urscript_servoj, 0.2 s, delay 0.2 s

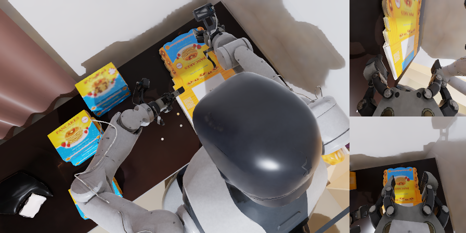R joints -79 -72 79 -111 -79 24 61, 499 -260 198, 75 -9 -66, -14 -99 -2, 71. L joints 30 -64 10 -68 -44 -16 -26, 363 -47 89, 3 -88 -47, -5 -47 88, 114. Camera 110 139 1423, 14 -10 -99, -57 -82 0
servoj([-1.3788, -1.2534, 1.3802, -1.9322, -1.3791, 0.4224, 1.0587]) # right
rq_move(105) # right
servoj([0.5315, -1.1180, 0.1730, -1.1839, -0.7592, -0.2850, -0.4543]) # left
rq_move(14) # left

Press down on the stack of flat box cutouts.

servoj([-1.4914, -1.2644, 1.3261, -1.9600, -1.5455, 0.5592, 1.1006]) # right
rq_move(195) # right
servoj([0.5417, -1.1546, 0.1670, -1.1078, -0.7751, -0.3184, -0.4885]) # left
rq_move(28) # left
